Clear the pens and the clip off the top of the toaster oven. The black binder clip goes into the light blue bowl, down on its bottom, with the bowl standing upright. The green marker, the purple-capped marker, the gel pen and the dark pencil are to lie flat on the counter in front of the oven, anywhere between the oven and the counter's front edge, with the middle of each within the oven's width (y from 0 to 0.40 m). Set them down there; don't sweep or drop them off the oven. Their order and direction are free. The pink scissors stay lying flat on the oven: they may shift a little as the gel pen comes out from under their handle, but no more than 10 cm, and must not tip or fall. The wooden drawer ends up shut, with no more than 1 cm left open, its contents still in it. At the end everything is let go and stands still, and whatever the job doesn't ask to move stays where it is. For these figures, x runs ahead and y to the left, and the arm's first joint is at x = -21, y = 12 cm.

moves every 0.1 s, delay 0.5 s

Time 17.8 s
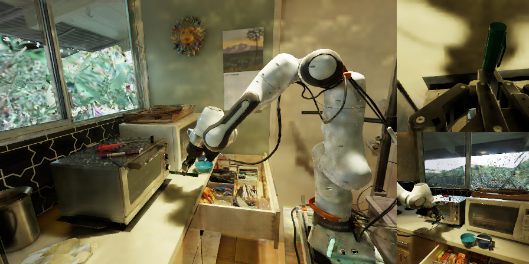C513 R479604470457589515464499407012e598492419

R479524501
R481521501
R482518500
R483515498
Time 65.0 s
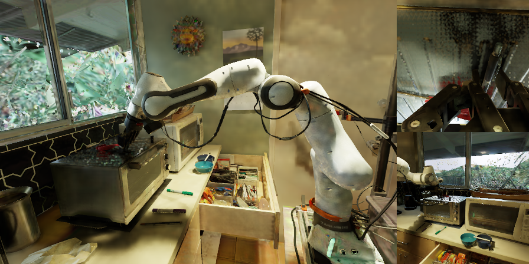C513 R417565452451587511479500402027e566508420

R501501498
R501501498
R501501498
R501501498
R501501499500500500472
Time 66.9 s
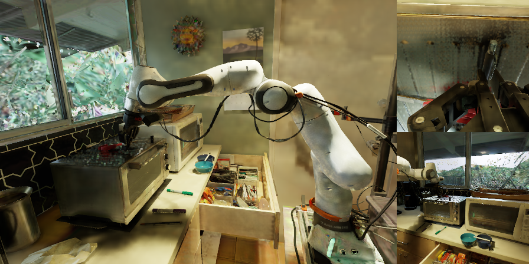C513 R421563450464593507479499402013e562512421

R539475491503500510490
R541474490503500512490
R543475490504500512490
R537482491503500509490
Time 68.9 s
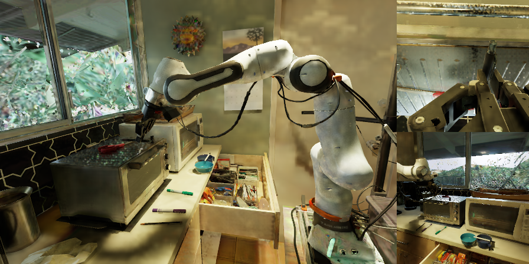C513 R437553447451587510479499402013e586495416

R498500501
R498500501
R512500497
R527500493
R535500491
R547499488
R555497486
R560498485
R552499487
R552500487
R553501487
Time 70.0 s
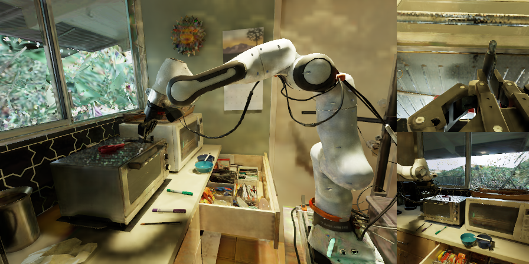C513 R441554446451587510479500402013e590494416

R556501486
R548501487
R548506488
R549511489
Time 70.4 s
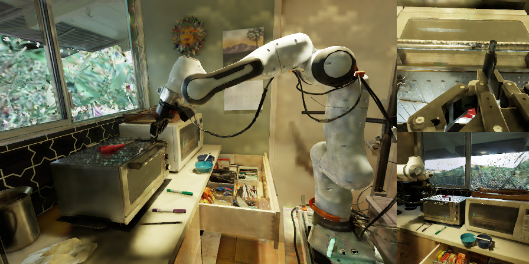C513 R454553443452587510479500402013e602490414

R551517490501501501490
R543514492
R536522496
R530530501
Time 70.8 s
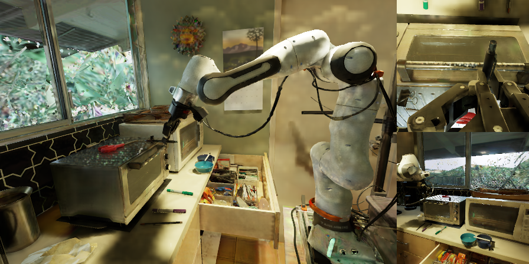C513 R466554441452587510479499402013e614489412

R526540505
R521534507
R514536510
R509536512
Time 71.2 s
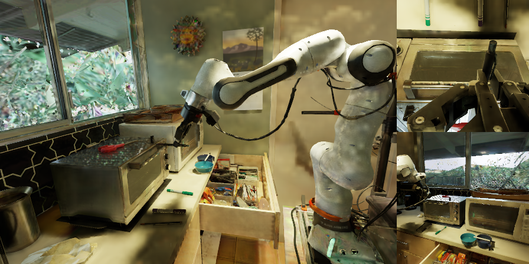C513 R477558438452587510478499402013e624489410

R505541515
R502536514
R498539515
R494540515
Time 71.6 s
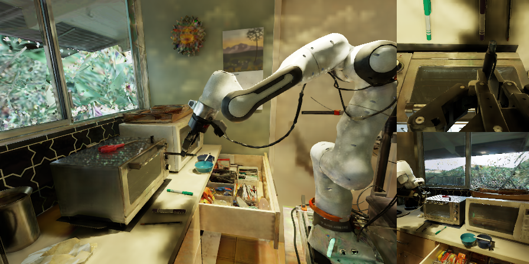C513 R483569439451587510477499403013e628489410

R493544516
R493537514
R491539513
R488540513
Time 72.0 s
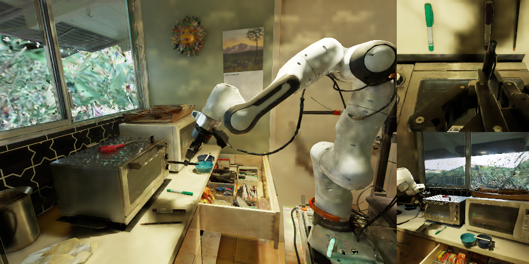C513 R485579441451586510476498403013e625489411

R486544513
R488537510
R486539511
R483539511
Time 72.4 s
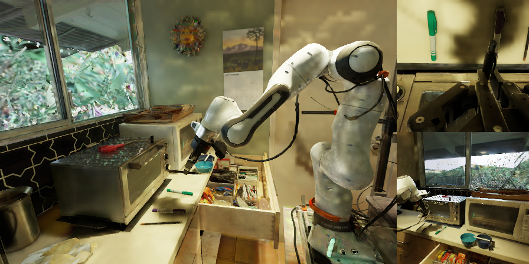C513 R483591444451586511477500403013e617489413

R480541513
R480535512
R481533511
R483530508
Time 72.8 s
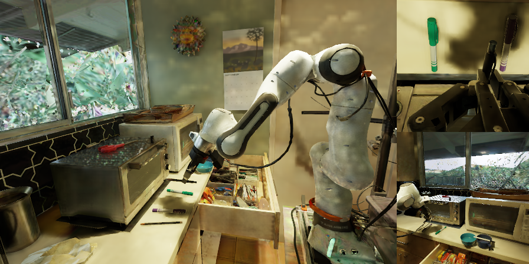C513 R481603447451587511477499403013e606490415

R485526506
R487523506
R490515507
R492512506
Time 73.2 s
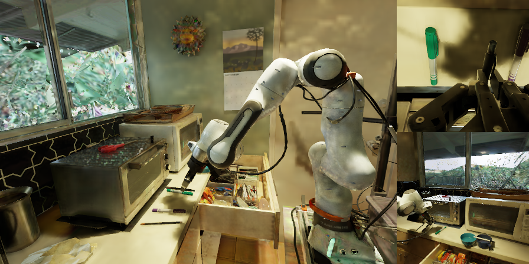C513 R478614450451587511477499403013e595492416

R493510505
R494510503
R495510502
R495511502
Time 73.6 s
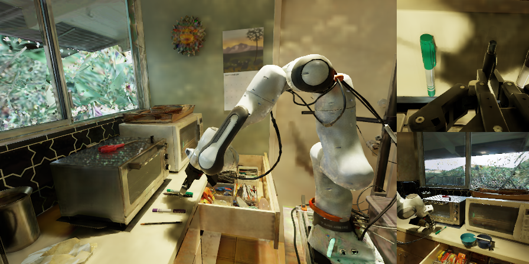C513 R475621451452587511477500403013e586495416

R495511503
R495509503
R495506503
R496503503
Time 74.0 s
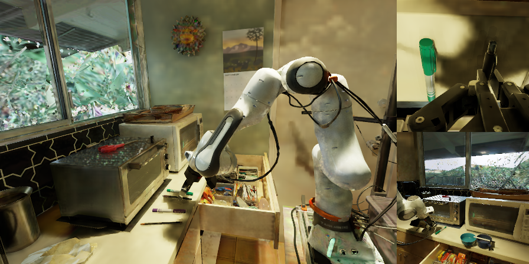C513 R475624451452587511477500403013e583497417

R496501502
R496500502
R496500502
R497501502
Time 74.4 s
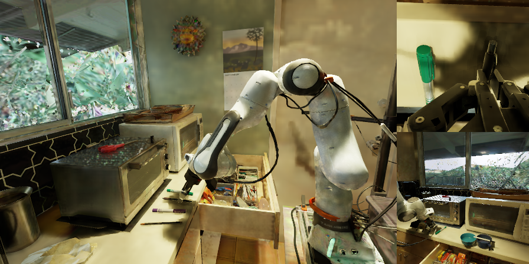C513 R475627451452587511477500403013e581498419

R499501501
hold
hold
hold
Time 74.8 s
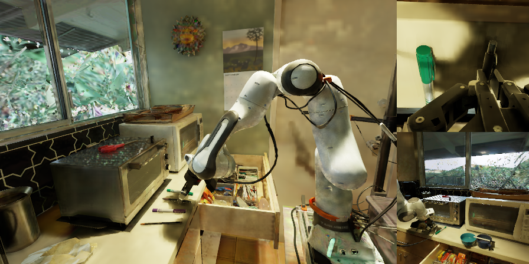C513 R474628452451587511478500403013e580498420

hold
hold
R501499500500501500540
R501499500500501500540
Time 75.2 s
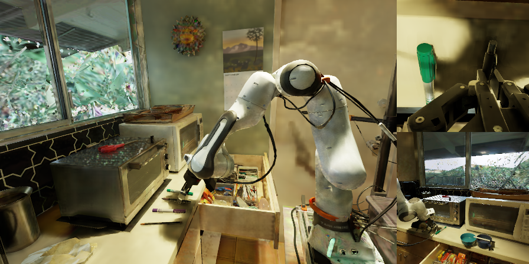C513 R473628452451587511478500402013e580499420

R501499500500501500540
R501499499500501500531
R504486499500501500522
R506473498500501500514
R506459498499503500505
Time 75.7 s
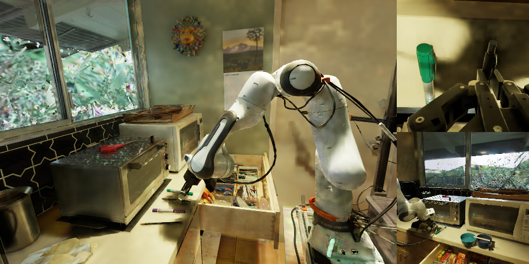C513 R473628452451587511478500402018e580499420

R509458495498505499500
R513455494496507498500
R517463494496508498500
R516462496496512497500
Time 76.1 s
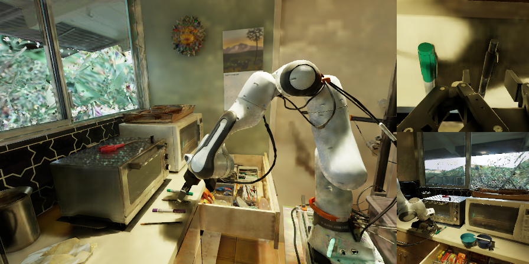C513 R473627453451586512477501403051e581498419

R516469498496512497500
R513459502497518497500
R509448507497522497500
R505437511498526497500
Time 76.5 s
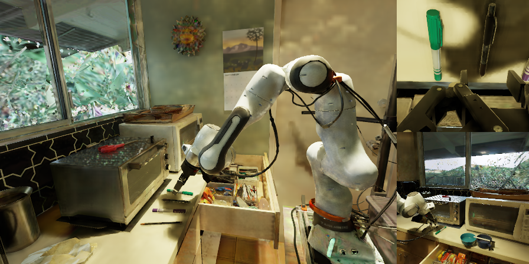C513 R471615454450585516473502404053e587495415

R503429515499528497500
R502427515499529497500
R500429516500529497500
R499431518501529497500
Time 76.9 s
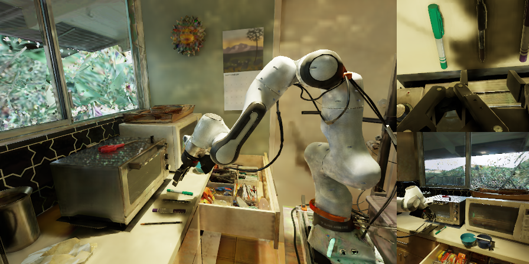C513 R472604453452586519461499408053e597492417

R491436523502529496500
R484439527502530496500
R469448533502530496500
R455457538502530496500
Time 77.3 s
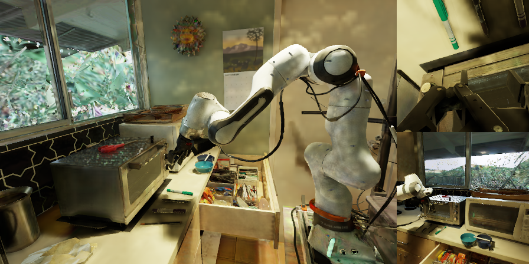C513 R471584455459587527439496421053e606490417

R448474537501528496500
R446489534501525496500
R451498530501521496500
R458501526501518496500
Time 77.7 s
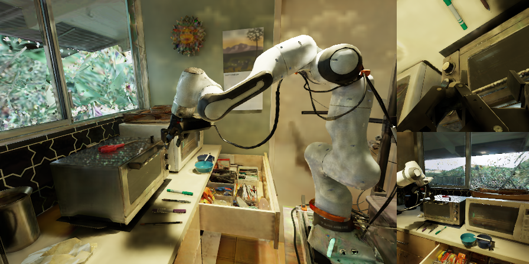C513 R469563459469588535420496440053e605490416

R467501523500515496500
R474500520500513497500
R480499518500511497500
R485499515500510498500
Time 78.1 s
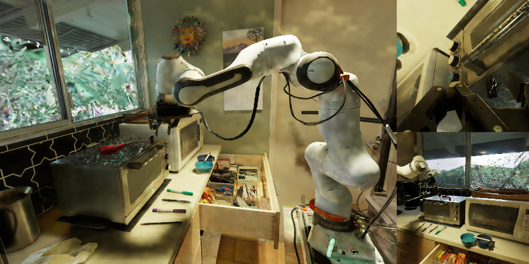C513 R456553467478589541408496460053e589494415

R489499514500509498500
R491500513500508498500
R493500512500508498500
R493501512500508498500
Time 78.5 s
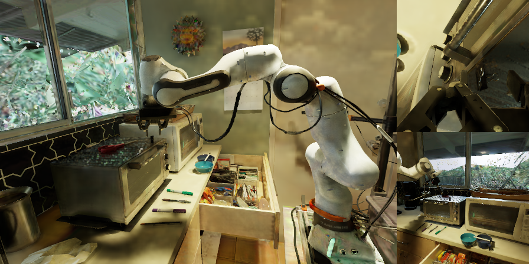C513 R446553472485589543404498471053e574502415

R494501512500507498500
R497502511500506498500
R500502510500505498500
R503502509500505498500
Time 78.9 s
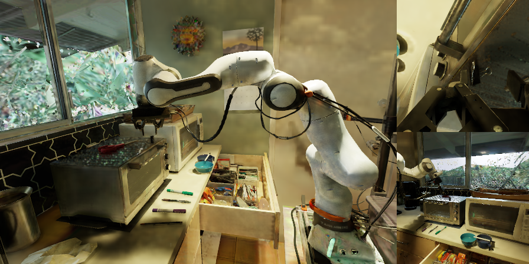C513 R442553474487589544403498476053e567507415

R505501508499505498500
R505501507499505498500
R506501507499504498500
R504501506500503499500
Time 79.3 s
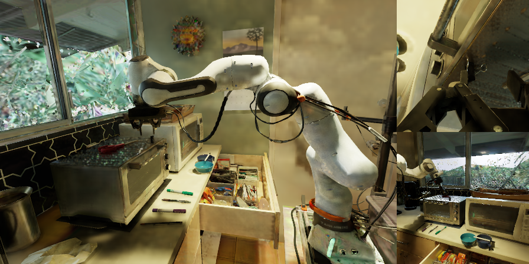C513 R439553475489589545402498478053e563511416

R502502504
hold
hold
hold
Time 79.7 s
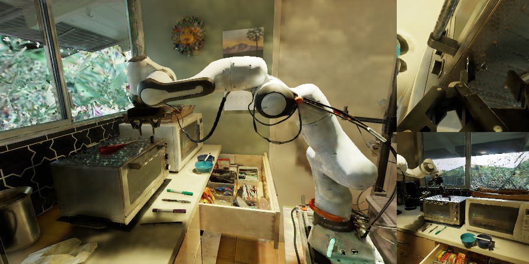C513 R440553476490589545402499480053e561512416

hold
hold
hold
hold
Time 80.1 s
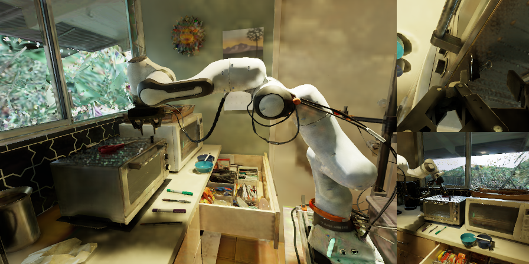C513 R440553477492589545402500482053e561513417

hold
hold
hold
R500508505
